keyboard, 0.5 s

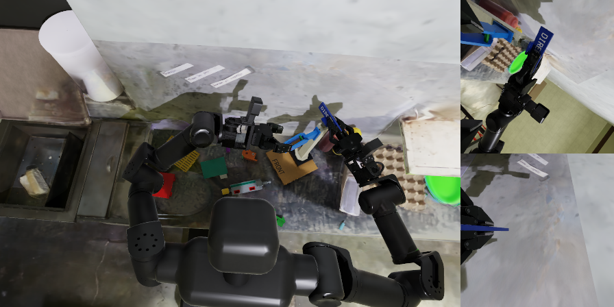R 375 859 440, -45 -4 89, 89 0 45, 6. L 218 847 363, 98 17 -3, 7 -57 -82, 107. Camera 1284, 1 94 34, 100 -1 0

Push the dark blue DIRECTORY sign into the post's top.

R> f9 k1 l1 x6
